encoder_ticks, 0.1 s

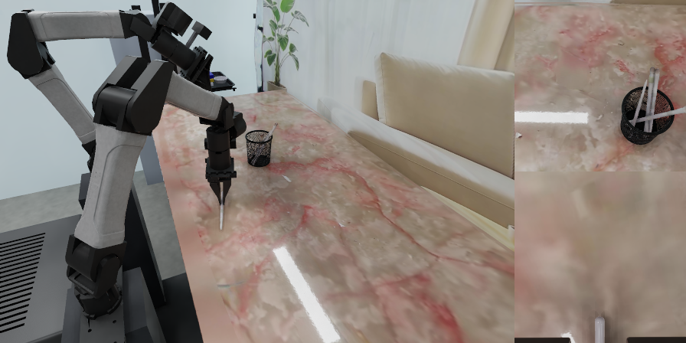R joints 38 122 88 -57 0 -34, 296 -24 12, -1 -1 -100, 95 -32 -1, 5. L joints -1 72 71 -39 -1 0, 340 219 232, 76 0 -65, -1 -100 -1, 38. Camera 142 -631 530, 32 76 -56, 92 -39 0
2479,3431,3044,1404,2048,1665,5,2036,2868,2853,1599,2041,2048,38

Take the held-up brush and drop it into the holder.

2457,3413,3082,1360,2011,1706,0,2036,2868,2853,1599,2041,2048,38
